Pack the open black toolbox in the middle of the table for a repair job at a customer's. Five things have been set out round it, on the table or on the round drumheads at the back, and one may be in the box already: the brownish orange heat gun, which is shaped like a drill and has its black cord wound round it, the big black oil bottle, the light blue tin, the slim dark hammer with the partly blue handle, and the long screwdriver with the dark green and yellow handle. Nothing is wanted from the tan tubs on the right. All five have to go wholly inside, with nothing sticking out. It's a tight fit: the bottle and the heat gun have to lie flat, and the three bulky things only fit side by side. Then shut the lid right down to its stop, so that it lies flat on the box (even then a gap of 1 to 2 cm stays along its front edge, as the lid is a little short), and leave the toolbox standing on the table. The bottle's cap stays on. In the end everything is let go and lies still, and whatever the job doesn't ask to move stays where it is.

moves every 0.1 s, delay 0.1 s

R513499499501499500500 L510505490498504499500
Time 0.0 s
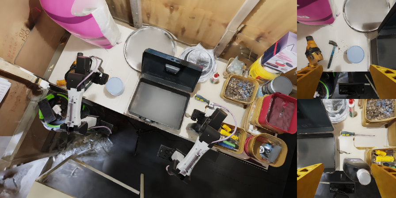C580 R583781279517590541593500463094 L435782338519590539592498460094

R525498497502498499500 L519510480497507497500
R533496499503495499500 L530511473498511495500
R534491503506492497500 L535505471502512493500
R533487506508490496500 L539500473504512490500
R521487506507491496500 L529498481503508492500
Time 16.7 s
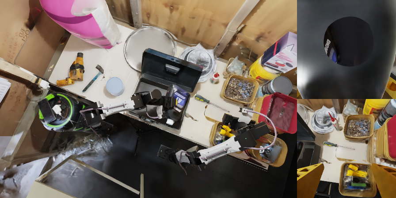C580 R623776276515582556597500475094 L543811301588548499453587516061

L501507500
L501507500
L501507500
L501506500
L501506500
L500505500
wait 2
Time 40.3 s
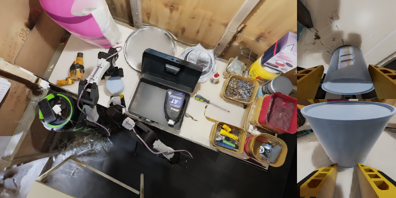C580 R450853323488540591599499514036 L447839348503598481599500512089

R500497500 L502499500
R500497500
R500497500
R500497500
R500497500
R500497500
R500498500
R500498500
R500498500
R500498500 L500495496
R500498500 L501492491
R500498500 L502484485
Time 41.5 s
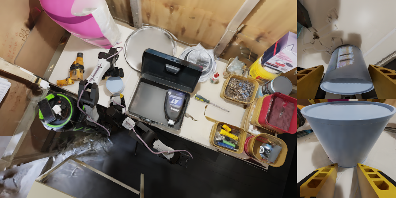C580 R450853323488540591599499513036 L447839347503598481599500512089

R500498500 L502479480
L502478475
L502479472
L502483471
L502487472
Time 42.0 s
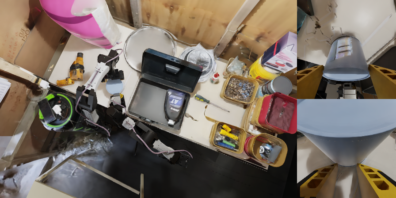C580 R451853323489540591599499513036 L449830341503598483599499511090

L502492474497499500500
L502495476497499500500
R500499489 L501498479497498500500
R502499478 L501500481496498500500
R506498465496500499500 L501501481496499500500
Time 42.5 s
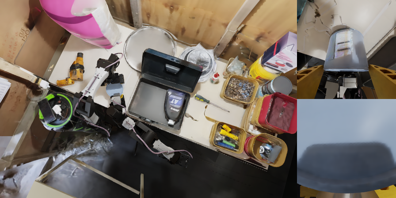C580 R451853323489539591599499513036 L450826333503599484599499511090

R507498453492500498500 L501502481496499500500
R504499461492499499500 L500502485497499501500
R504498462489499500500 L501501487
R508500458484499498500 L501501485
R506500457484499499500 L500501485
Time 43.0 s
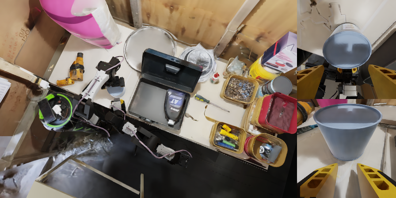C580 R454849311492549587599496511036 L451826328503598481599499510090

R499487461486498503500 L501500480
R499480465485498502500 L502501474
R497485475488498503500 L502501479
R493475479489498506500 L502501482
R497473476486497504500 L502503483
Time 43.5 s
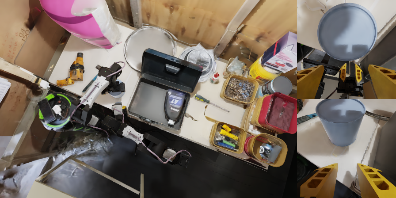C580 R458842300496563577599494510036 L451826320503598481600499510090

R500468472484497502500 L502503479
R494473478488497505500 L501502484
R500476482492496506500 L500495490500499499500
R513482481493494503500 L498489494
R524482479492492500500 L497484495500501499500
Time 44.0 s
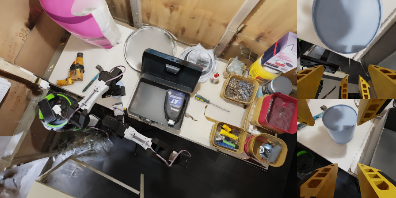C580 R460828294493572569599499511036 L452825314503598481599499510090

R523492482493493497500 L499486498
R528499486493492495500 L502488504503506496500
R534504486492492493500 L502492505504511495500
R541502486492491493500 L500492504504515494500
R530501488493491495500 L500493504504512495500
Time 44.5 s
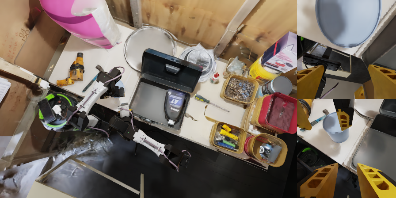C580 R471818291488574566599502515036 L451822312503598481600498505090

R530502487493490495500 L500494504504513495505
R533505486492490493500 L499496505504514495505
R539504485492490493500 L498496504504516495500
R527504487493490494500 L498497504503513496500
R527506486493490494500 L497498504502513495500
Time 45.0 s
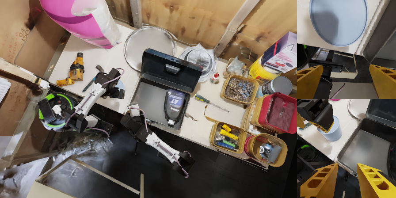C580 R485809290486575564598502520036 L451820311506599484599492487093

R531509486491489494500 L497498504502514495500
R538507486491489494500 L496498503503516494500
R527507487492489495500 L497499503503513495500
R525509487493489495521 L497499503503513495500
R529513487492489495521 L497501502502514495500
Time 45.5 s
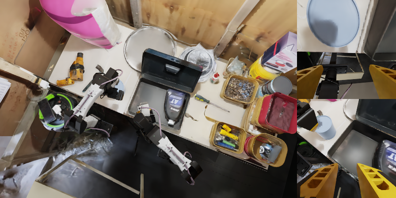C580 R499803289484577562597501524041 L450818311509599486595487471093

R536511486492490495511 L496501502503516495500
R525511487492490496500 L497502502502513496500
R523512487493490497500 L497501503503514496500
R527515488492490497500 L497502503502515495500
R534513488493491497500 L496501503503516494500
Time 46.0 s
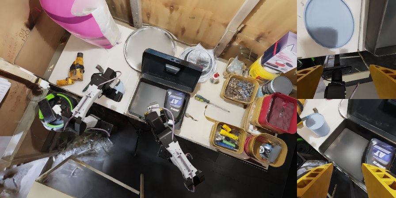C580 R514800287484578561597499526057 L449817311512598487588484456093

R522514489493490497500 L497501502502513495500
R520516489493489498500 L497501502503514495500
R524518489492490498500 L497501502503515495500
R531516489493491499500 L497501502503516495500
R518516490494490500500 L498501502502513495500
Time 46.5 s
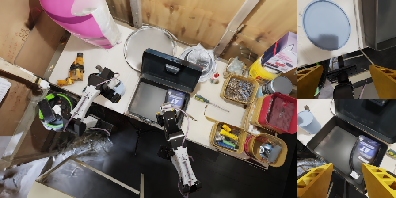C580 R531798286488579560597497524057 L447817311515598488578481441093

R517517491493488500500 L498501502502514495500
R521518491493488501500 L497501502502515495500
R528516492493489501500 L497501502503516494500
R515513494495488502500 L497501501502513495500
R514510497496487503500 L497501501502514495500
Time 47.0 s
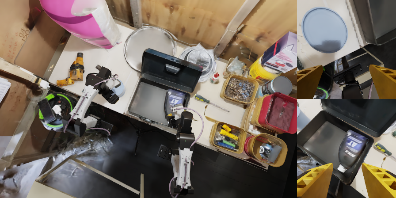C580 R547799284490581558597495523057 L446816312519598488566479428093

R519507498497488503500 L497501501502515495500
R527504499498489503500 L497501501502516494500
R516502502500489503500 L498501500501513495500
R516501503501488504500 L498500499501514495500
R520500502500489504500 L498500499502515494500
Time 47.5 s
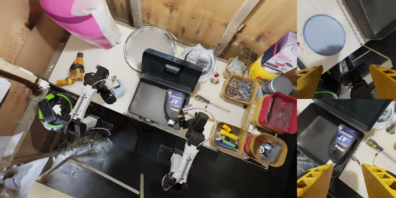C580 R560800282490583555597495524057 L445816312522597489553478418093

R528501503500490504500 L497500500502517494500
R517502504501489504500 L498500500502513495500
R518501505502489504500 L498500499502514495500
R518500504502490505500 L498499500501513494500
R521500505502492505500 L498499500501513494500
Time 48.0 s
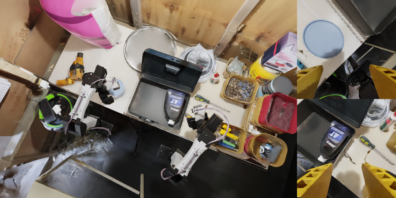C580 R574799281489584554596496526057 L444815312525596488537479409093

R516502505502492505500 L499499500501512495500
R511502505503492505500 L500499501501510495500
R507502505503492505500 L499499501501510495500
R504502506502493505500 L499499502501510495500
R503502506502494506500 L499499502501509496500
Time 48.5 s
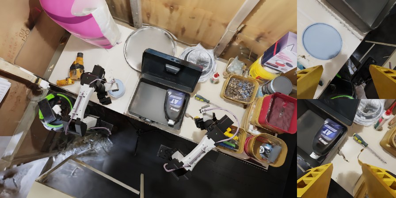C580 R583799281489584554596495528057 L443815312527595487524480405093

R502503506502494506500 L500499502501509496500
R502504505502495506500 L500499503500508496500
R501503505502495506500 L500499503500508496500
R500503505502495507500 L500499504500506496500
R497503506502495507500 L500498504500507495500
